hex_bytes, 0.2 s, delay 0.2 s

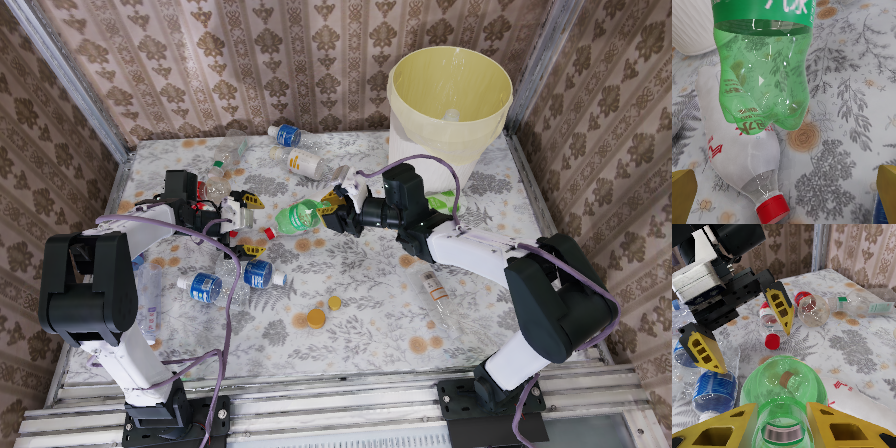R -38 655 464, -91 27 32, 35 4 94, 23. L -187 743 472, 85 48 20, 6 30 -95, 92. Camera 860, -2 84 54, 100 2 0

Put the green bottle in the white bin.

8A68AB77676F804802FFF7F68137D38257E97E8000
